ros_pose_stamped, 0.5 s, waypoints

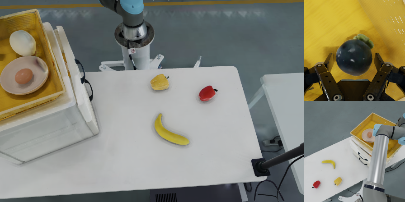R 618 -256 376, 21 1 -98, 26 -97 4, 77. Camera 841 492 973, -43 -19 -88, -42 91 1
pose: {position: {x: 0.6180, y: -0.2564, z: 0.3756}, orientation: {x: 0.986, y: 0.131, z: 0.106, w: 0.008}}
gripper: {position: 0.0769}

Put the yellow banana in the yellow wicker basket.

pose: {position: {x: 0.6075, y: -0.2570, z: 0.4247}, orientation: {x: 0.986, y: 0.131, z: 0.106, w: 0.008}}
gripper: {position: 0.0767}
